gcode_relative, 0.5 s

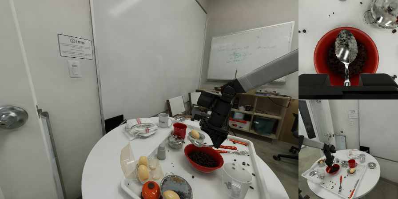R 451 10 119, 21 10 -97, 40 -92 -1, 11. Camera 408 533 426, 62 -75 -24, -77 -64 1

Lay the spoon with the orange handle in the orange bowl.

G91 G1 X-0.4 Y-0.8 Z-0.3 A-0.1 B0.1 C-0.1 S0.0
